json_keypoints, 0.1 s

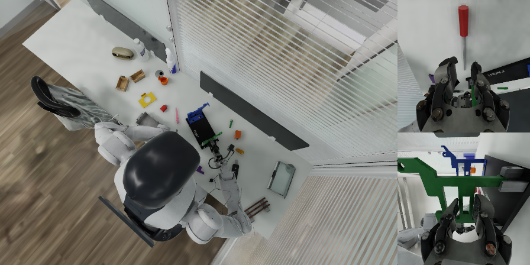R 363 -32 90, 49 87 -1, 0 -1 -100, 28. L 204 141 55, 11 -22 -97, 90 44 0, 24. Camera 139 -96 1312, 17 13 -98, 63 -77 1
{"right": {"points": [304.0, -136.6, 91.7, 363.5, -32.0, 114.1, 363.4, -32.6, 66.1]}, "left": {"points": [191.3, 167.4, 170.9, 223.9, 150.4, 54.6, 184.3, 131.0, 54.7]}}

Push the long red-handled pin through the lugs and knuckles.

{"right": {"points": [304.1, -136.1, 86.7, 362.8, -31.4, 95.3, 362.8, -31.6, 75.3]}, "left": {"points": [191.2, 167.3, 171.0, 224.0, 150.3, 54.7, 184.2, 130.9, 54.8]}}
